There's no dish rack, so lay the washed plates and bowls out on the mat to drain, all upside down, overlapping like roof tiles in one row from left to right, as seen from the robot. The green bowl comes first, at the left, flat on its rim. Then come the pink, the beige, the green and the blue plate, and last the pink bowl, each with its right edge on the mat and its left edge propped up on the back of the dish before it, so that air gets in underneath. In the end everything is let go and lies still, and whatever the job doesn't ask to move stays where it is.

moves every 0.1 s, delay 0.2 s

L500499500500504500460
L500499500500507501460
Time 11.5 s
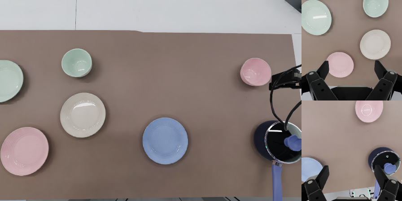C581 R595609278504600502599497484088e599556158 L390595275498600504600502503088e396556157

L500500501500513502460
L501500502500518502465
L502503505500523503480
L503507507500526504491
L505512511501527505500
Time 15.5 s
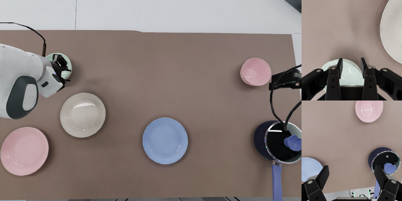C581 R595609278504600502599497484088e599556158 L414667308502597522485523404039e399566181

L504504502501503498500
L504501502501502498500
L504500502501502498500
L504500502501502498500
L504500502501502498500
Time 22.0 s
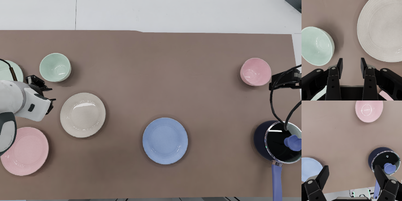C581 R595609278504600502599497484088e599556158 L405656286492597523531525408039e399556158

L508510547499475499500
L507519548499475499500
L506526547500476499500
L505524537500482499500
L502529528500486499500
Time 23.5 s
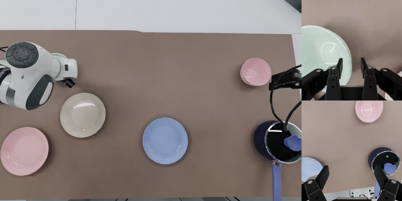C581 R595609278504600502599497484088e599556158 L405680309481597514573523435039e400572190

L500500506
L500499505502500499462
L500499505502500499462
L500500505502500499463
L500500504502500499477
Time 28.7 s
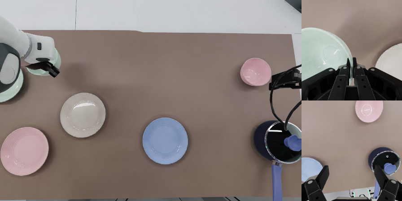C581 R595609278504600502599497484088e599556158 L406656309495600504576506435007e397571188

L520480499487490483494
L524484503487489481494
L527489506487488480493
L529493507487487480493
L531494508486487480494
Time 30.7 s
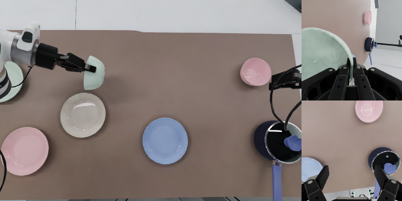C581 R595609278504600502599497484088e599556158 L453640304590542488542409494007e386580197

L525526510498489476494
L520529511499490477494
L516531511500491479494
L510529512500493483494
L506526512500494486494
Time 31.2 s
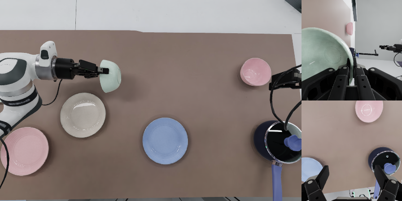C581 R595609278504600502599497484088e599556158 L462648305599515500515401500007e383582199

L503519511500496490494
L502515510501498493494
L501517509501499496494
L501520508501499497494
L502525508
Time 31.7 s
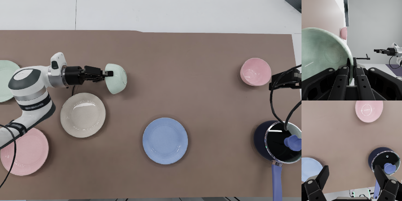C581 R595609278504600502599497484088e599556158 L464656306600502506502400501007e380588203

L502532508
L501534508
L500536508
L497537508
L494537508
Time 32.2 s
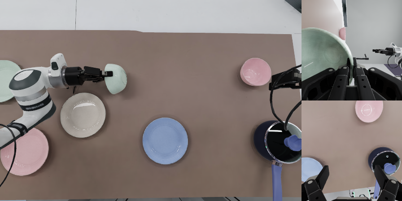C581 R595609278504600502599497484088e599556158 L463656306600500506500400500007e380589204

L488535507500500505514
L482533507499499509510
L477531506499499514516
L474524504499500517507
L475520500498502521509
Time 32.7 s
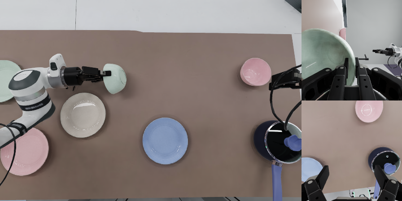C581 R595609278504600502599497484088e599556158 L461658307600500507500400500017e379590204

L477516498497502523505
L479518497496501522512
L481517496496501520508
L486522496496501518517
L488527496496501517510
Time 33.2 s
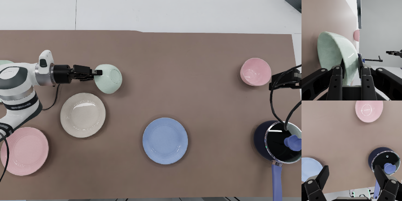C581 R595609278504600502599497484088e599556158 L451662308598521508521402499031e379586201

L494531497496501517525
L498532497496501517517
L498532498496501517532
L496530498496501517520
L491523497496501513528
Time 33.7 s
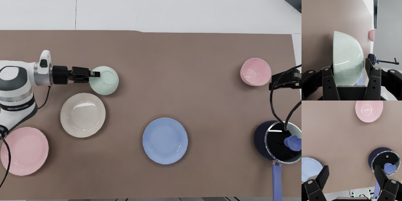C581 R595609278504600502599497484088e599556158 L447670307592538508538407501059e382583200

L487516497496501509517
L483510497497501506512
L482508497497500505500
L483503496497501504500
L483499495497501503500
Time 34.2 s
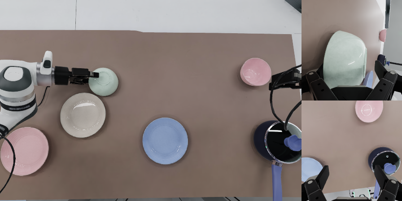C581 R595609278504600502599497484088e599556158 L444676307588547508547412502088e384583200

L481490494497502507500
L479483493496502510500
L481469493496502516500
L485458494495501521500
L491451494495501525500
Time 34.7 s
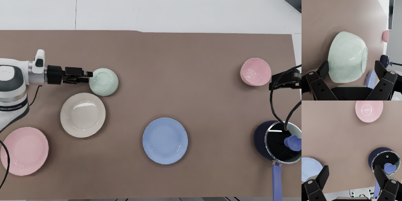C581 R595609278504600502599497484088e599556158 L437673307585552508552415502088e384580197

L496449495495500528500
L499465498496500521500
L499483500497500513500
L497500502497500506500
L494512503497500504500
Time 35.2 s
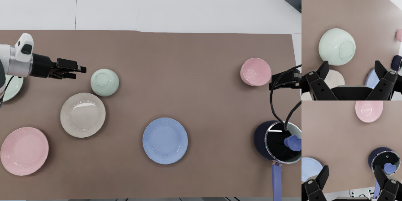C581 R595609278504600502599497484088e599556158 L435654305569572506572431503088e390571188

L494514503496500503500
L497512503497500503500
L500509504497500502500
L502505505
L502501505
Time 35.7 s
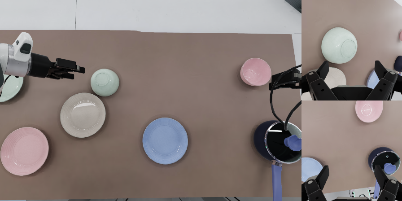C581 R595609278504600502599497484088e599556158 L434655305566575505574433504088e391570187

L501498504
L499498503
L499498501
hold
hold
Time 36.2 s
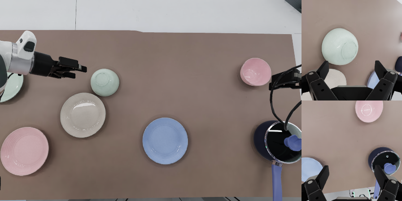C581 R595609278504600502599497484088e599556158 L434656306566575504575434505088e391571189

hold
hold
L498499499500498503460
L497499500500496506460
L494497500499492511460
L491495500499489514460
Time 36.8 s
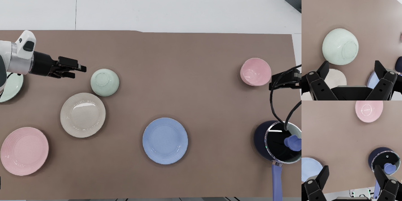C581 R595609278504600502599497484088e599556158 L434656306565576504576435506081e392571189

L487492496499487517470
L483491491499486519481
L478492485498485520494
L476494480497484521500
L473496476496483520500
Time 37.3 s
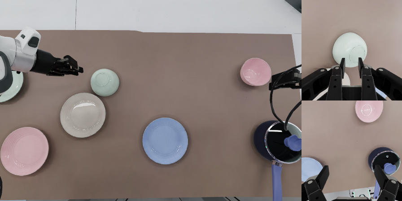C581 R595609278504600502599497484088e599556158 L430656308548587508585451519029e395569187

L472497473495483520500
L470499470494484519500
L469500468494484519500
L468501464492485518500
L468502461491485517500
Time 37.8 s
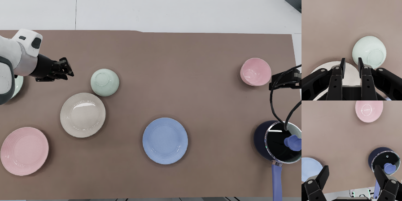C581 R595609278504600502599497484088e599556158 L420656303521597508589478540028e398566181

L468503458490485517500
L467503457489485517500
L467505455489485516500
L468505454488485516500
L468507453488486515500
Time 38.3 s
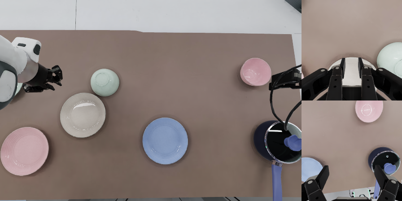C581 R595609278504600502599497484088e599556158 L407658293496600496581505559028e399564178

L469508452487486514500
L479506463491490509500
L480508463490490509500
L478511462489490510500
L483510467491492508500
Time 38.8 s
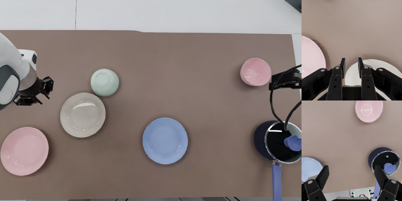C581 R595609278504600502599497484088e599556158 L395660279480596479566529570028e400564178

L483515467489491508500
L481518465488490509500
L484516470489492507500
L486519472489492506500
L489518474490493506500
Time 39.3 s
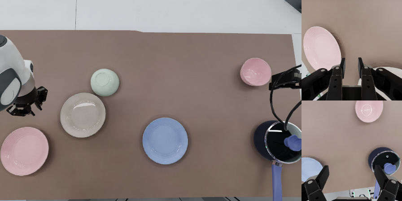C581 R595609278504600502599497484088e599556158 L387663268473589463552545573028e400565180

L490517476490493506500
L492515479491494505500
L495511484494496503500
L497510488495497502500
L498508490495498502500
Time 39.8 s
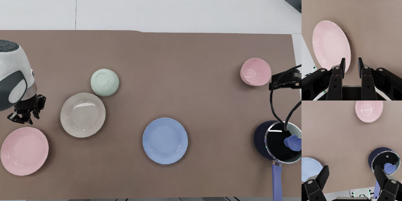C581 R595609278504600502599497484088e599556158 L382669260471582450540557572028e400567183

L499508490495498502500
L499509491495498501500
L499510491495498501500
L499510492495498501500
L500508494496499501500
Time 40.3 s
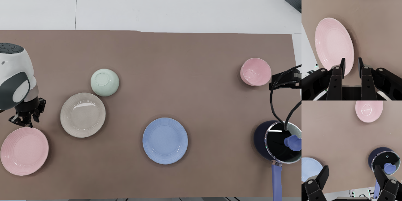C581 R595609278504600502599497484088e599556158 L381671257471579445535562570028e400569185

L501505496
L502503497
L502502497
L502501497
L502501497
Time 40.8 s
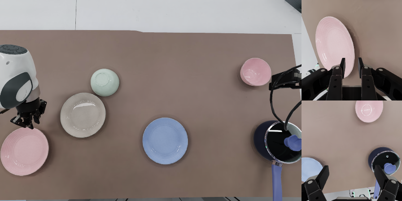C581 R595609278504600502599497484088e599556158 L380673256471577443533564569028e400570187

L502501498
L501502499
L500502499
hold
hold
hold
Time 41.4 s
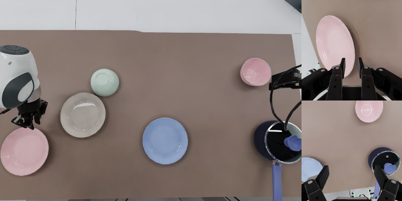C581 R595609278504600502599497484088e599556158 L380674255471576442533565568028e400570187

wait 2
L500508498
L499517496
L495523489
L492528483
L490524479
L490518478
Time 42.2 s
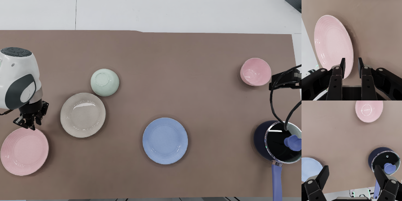C581 R595609278504600502599497484088e599556158 L380677254471576441533566568028e400571188

L491511482
L493505485
L495501488503501499500
L496498490503501499500
L497497492503501499500
